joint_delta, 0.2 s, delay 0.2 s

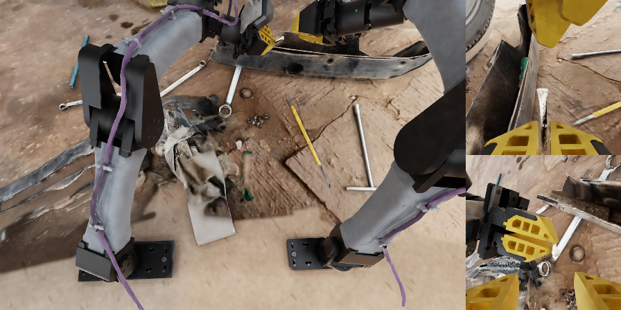R joints -7 117 109 -56 -51 -4, 481 -168 227, 37 73 -57, 33 -68 -66, 37. L joints -21 146 129 -28 63 49, 502 -111 175, -2 -95 -32, -99 7 -12, 4. Camera 59 4 584, 33 -3 -94, -3 -100 2

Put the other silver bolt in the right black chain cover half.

R500500500500500500501 L501491502506499498496
